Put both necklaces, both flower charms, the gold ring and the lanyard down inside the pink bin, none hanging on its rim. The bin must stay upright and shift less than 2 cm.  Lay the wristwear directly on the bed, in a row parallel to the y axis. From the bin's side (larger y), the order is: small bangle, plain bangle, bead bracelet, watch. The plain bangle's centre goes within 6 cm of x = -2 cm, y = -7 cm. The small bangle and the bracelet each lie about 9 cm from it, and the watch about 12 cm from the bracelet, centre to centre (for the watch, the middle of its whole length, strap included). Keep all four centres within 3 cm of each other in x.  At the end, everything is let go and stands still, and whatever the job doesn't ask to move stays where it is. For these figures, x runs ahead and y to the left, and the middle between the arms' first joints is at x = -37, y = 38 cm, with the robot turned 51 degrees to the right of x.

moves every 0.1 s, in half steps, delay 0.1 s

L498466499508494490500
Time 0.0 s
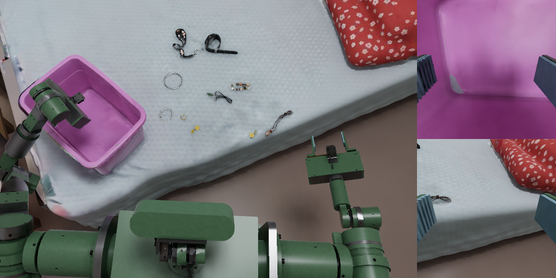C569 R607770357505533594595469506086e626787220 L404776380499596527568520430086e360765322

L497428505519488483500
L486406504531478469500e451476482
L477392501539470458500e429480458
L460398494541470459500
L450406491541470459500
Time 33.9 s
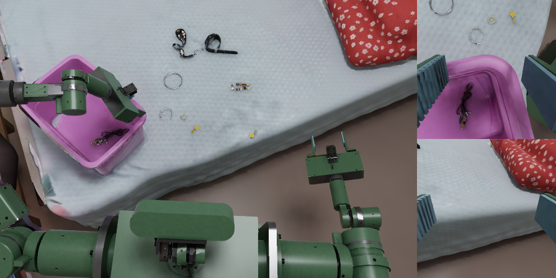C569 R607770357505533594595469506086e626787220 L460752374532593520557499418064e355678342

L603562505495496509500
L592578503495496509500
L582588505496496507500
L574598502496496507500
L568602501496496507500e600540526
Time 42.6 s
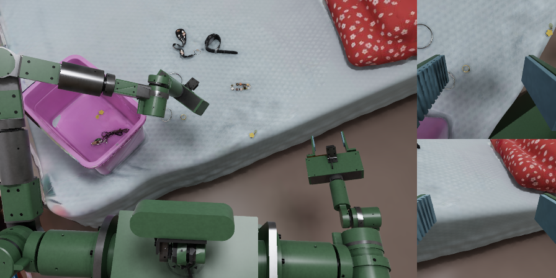C569 R607770357505533594595469506086e626787220 L503758382526592531578499437064e407662353

L615556486505506496500
L612562487505504498500
L611568486504504497500
L605574488505504496500
L601580487504504497500
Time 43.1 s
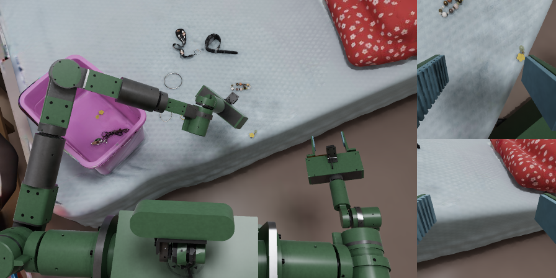C569 R607770357505533594595469506086e626787220 L534774380530589534575500434064e435675353

L592582487504504497500
L585584488
L560572490
L540560490e531572490
L517534494e510546499
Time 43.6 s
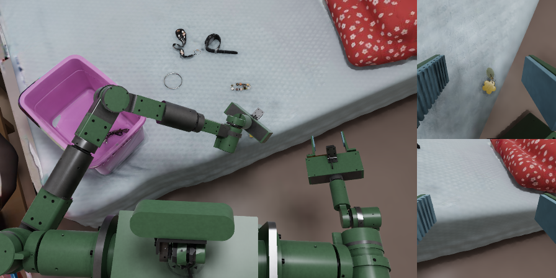C569 R607770357505533594595469506086e626787220 L555794378533588535574500433064e456692348

L503510495
hold
hold
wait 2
L503522504501500498474
L505546507501500498474
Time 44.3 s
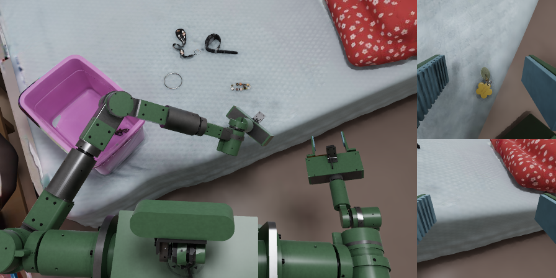C569 R607770357505533594595469506086e626787220 L556798378533588535574500433057e457699348

L503544502500500500490
L502536497e496548500
L500522500e489544503
L498514499
L501506498
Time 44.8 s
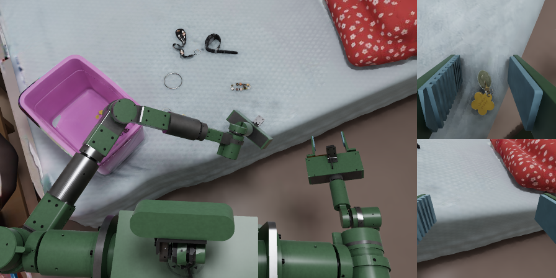C569 R607770357505533594595469506086e626787220 L557807378533587536574500432040e457708348

hold
hold
hold
L500500500500500500460
L500500500500500500460
L500500500500500500478
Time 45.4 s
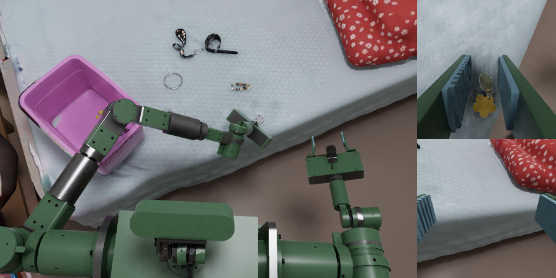C569 R607770357505533594595469506086e626787220 L557807378533587536574500433016e457708348

L500500500500500500492
L500500500500500500492
L500500500500500500492
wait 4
L486470501500500500506
L474440502
L448416508
L423404510499498502500e416432536
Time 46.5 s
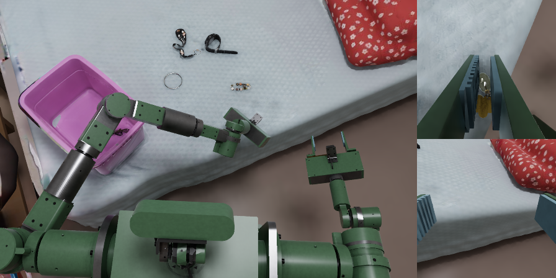C569 R607770357505533594595469506086e626787220 L552799377533588535573499432010e451702351

L410404514e405434534
L404408513497496501500
L400414511497494501500
L395418512
L392426513499496502500
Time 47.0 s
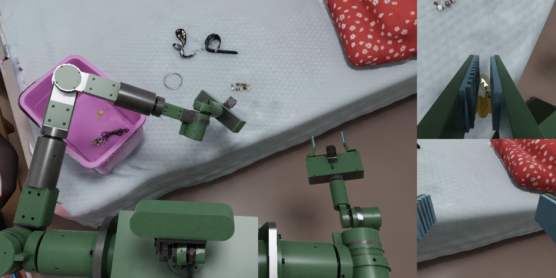C569 R607770357505533594595469506086e626787220 L528775379531589534575499434010e426684358

L388430513498494503500
L383438513496494503500
L381444512
L377454512499494502500
L374460512498494503500e385464468
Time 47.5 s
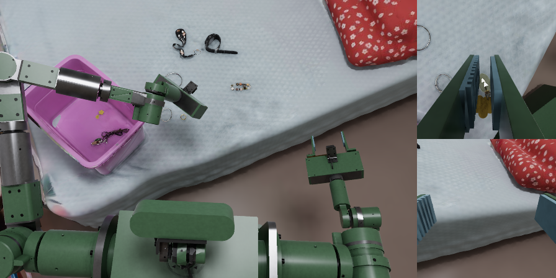C569 R607770357505533594595469506086e626787220 L496759382528590533578499438010e396672356

L374468512496494503500e384472461
L371472513497494501500
L370484512497494501500
L370492512497494501500
L368502511497494501500
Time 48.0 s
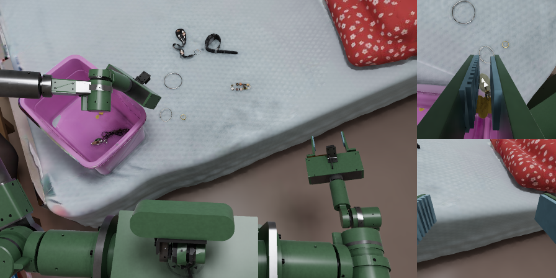C569 R607770357505533594595469506086e626787220 L462752385525592532580499441010e365669345

L369510509496492503500
L372524509496492503500e407526437
L376534509
L383552508497496501500
L390570508497494501500
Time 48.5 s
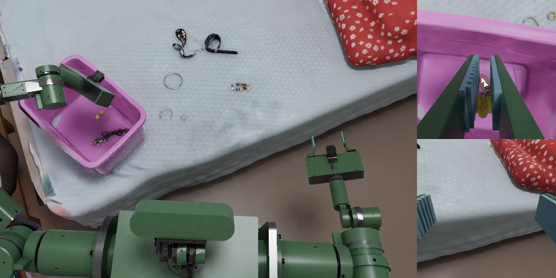C569 R607770357505533594595469506086e626787220 L428758387521593531583500444010e339677329

L410592505497494501500
L427606503497494501500
L450614500
L463620500496498503500
L480606498e507536516
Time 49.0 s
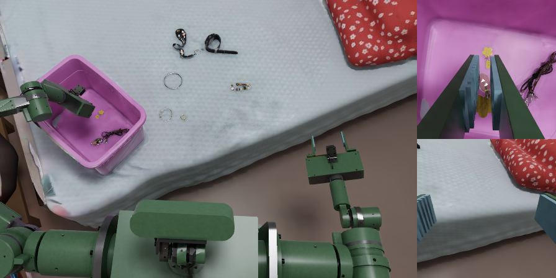C569 R607770357505533594595469506086e626787220 L408784389519594530585500447010e329692321

L490590497
L497568498
L499554497
L501528498
L500506500
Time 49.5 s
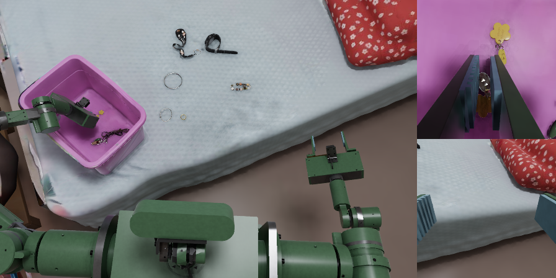C569 R607770357505533594595469506086e626787220 L406804388518594529585500447010e330700323

hold
hold
hold
L500500500500498500540
L500498500500498500540
L503466499500500500539
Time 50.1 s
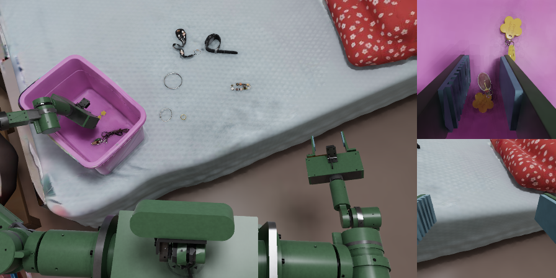C569 R607770357505533594595469506086e626787220 L405804388518594529585500448035e331700324

L505436498500500500519
L517402503500502500500
L527378506500504500500
L537372507500506500500
L545374505499506502500
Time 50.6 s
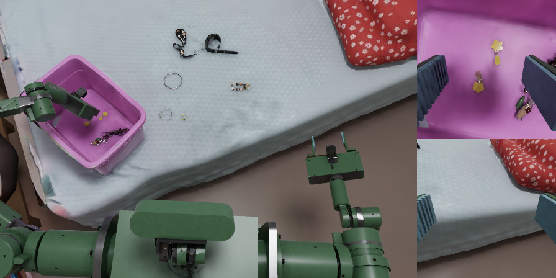C569 R607770357505533594595469506086e626787220 L410782388518595527584499446065e332689323

L562382505499508502500
L575392505499510502500
L596416505498508503500e575420546
L612438505498508503500e593426554
L621472505499510502500
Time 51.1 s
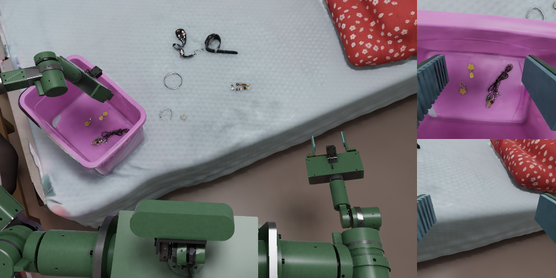C569 R607770357505533594595469506086e626787220 L431755389519595524579499439065e346671332

L628502505499510502500
L624534503498510503500
L618556502496510503500
L607574500496510503500
L600586501498510503500
